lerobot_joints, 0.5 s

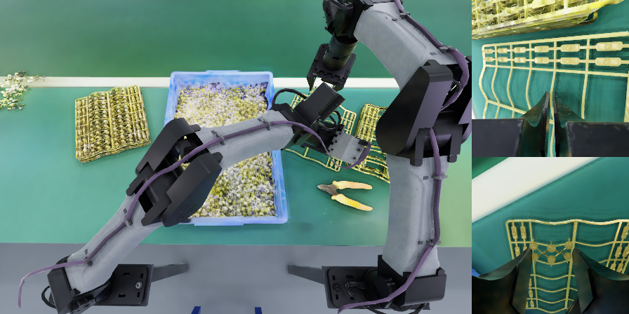R joints 7 144 135 -66 10 31, 519 -249 63, 29 -15 -95, -44 -90 1, 48. L joints -54 151 124 -18 22 65, 363 -251 20, 9 -75 -65, -75 38 -54, 4. Camera 56 0 553, 43 1 -90, 1 -100 -1
{"right_j1.pos": 7.0, "right_j2.pos": 143.6, "right_j3.pos": 135.4, "right_j4.pos": -66.1, "right_j5.pos": 10.4, "right_j6.pos": 31.3, "right_grip.pos": 55, "left_j1.pos": -53.6, "left_j2.pos": 150.7, "left_j3.pos": 124.4, "left_j4.pos": -18.5, "left_j5.pos": 22.1, "left_j6.pos": 65.4, "left_grip.pos": 5}

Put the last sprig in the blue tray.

{"right_j1.pos": 7.0, "right_j2.pos": 142.3, "right_j3.pos": 134.9, "right_j4.pos": -65.4, "right_j5.pos": 10.5, "right_j6.pos": 31.3, "right_grip.pos": 40, "left_j1.pos": -53.7, "left_j2.pos": 150.6, "left_j3.pos": 124.2, "left_j4.pos": -18.5, "left_j5.pos": 21.9, "left_j6.pos": 65.1, "left_grip.pos": 31}
